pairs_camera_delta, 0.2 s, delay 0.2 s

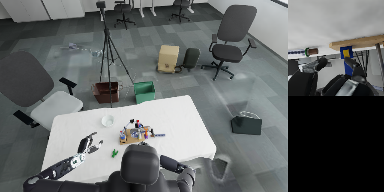R -9 391 1142, 1 -37 93, -99 -11 -3, 38, tips 17 12 127, 21 78 147, 6 38 86, -11 34 83, -29 33 81. L -320 287 982, 54 -33 77, -58 -82 5, 56, tips -35 -3 127, -37 81 145, -11 34 84, 6 36 82, 22 39 80. Camera 1186, 0 -63 -78

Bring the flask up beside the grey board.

R: position x=+44 y=+29 z=-16 rotation rx=-22.8 ry=+2.0 rz=+25.3 grip=+9 | L: position x=+0 y=+0 z=+0 rotation rx=-0.1 ry=+0.0 rz=-0.1 grip=+3 thumb thumb_x=+0 thumb_y=+1 thumb_z=+0 index index_x=+0 index_y=-1 index_z=+0
